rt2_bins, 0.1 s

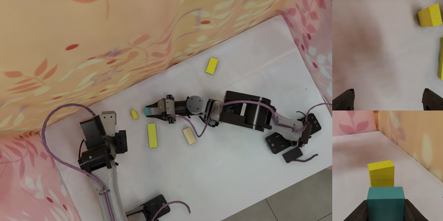R 316 110 45, 40 91 -13, 92 -40 -1, 28. L 290 258 151, 18 -9 -98, -41 -91 1, 60. Camera 221 89 1227, 6 -3 -100, -47 -88 0

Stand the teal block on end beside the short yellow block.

0 128 128 128 128 128 128 84 128 128 128 128 128 128 83
